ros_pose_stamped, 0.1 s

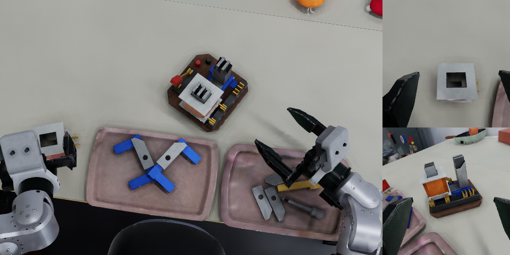R 307 -126 100, 58 81 -8, 78 -58 -25, 82. L 231 247 102, 77 27 -57, 34 -94 1, 81. Camera 84 -18 916, 24 3 -97, 14 -99 0
right_pose: {position: {x: 0.3074, y: -0.1262, z: 0.0998}, orientation: {x: -0.691, y: -0.250, z: -0.559, w: 0.385}}
right_gripper: {position: 0.0818}
left_pose: {position: {x: 0.2310, y: 0.2474, z: 0.1021}, orientation: {x: -0.874, y: -0.153, z: -0.455, w: 0.077}}
left_gripper: {position: 0.0805}

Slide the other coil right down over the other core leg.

right_pose: {position: {x: 0.3074, y: -0.1262, z: 0.0995}, orientation: {x: -0.691, y: -0.250, z: -0.558, w: 0.385}}
left_pose: {position: {x: 0.2369, y: 0.2488, z: 0.0720}, orientation: {x: -0.898, y: -0.154, z: -0.407, w: 0.066}}
left_gripper: {position: 0.0815}
